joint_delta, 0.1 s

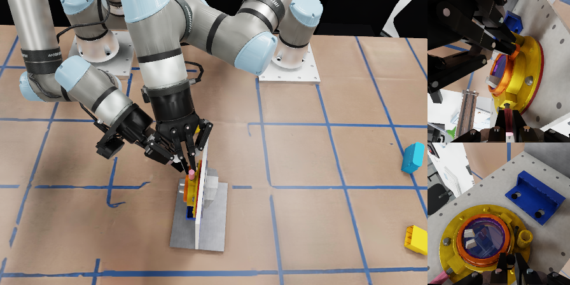R joints 92 -67 123 -198 -43 97, 579 -25 224, 51 75 -42, -70 7 -71, 11. L joints -122 -112 -86 -46 120 135, 620 -4 303, 58 22 -78, -35 94 0, 10. Camera 850 11 814, -49 6 -87, 2 100 6

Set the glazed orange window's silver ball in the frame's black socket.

R500500500500500500489 L500499496506500501490
